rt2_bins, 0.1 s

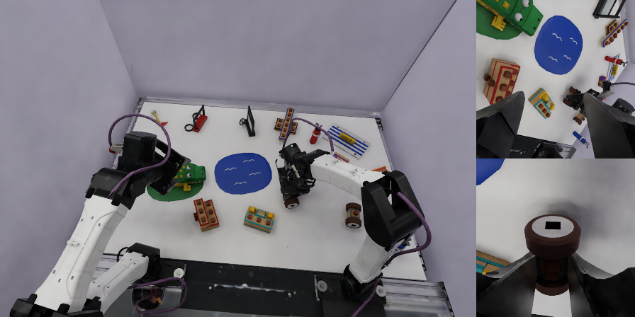R 289 -130 46, 23 5 -97, 23 -97 0, 31. L 241 231 244, 69 -12 -72, 58 -49 65, 73. Camera -135 50 882, 56 2 -83, 7 -100 3

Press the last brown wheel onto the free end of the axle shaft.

0 128 128 128 128 128 128 255 128 128 128 128 128 128 48
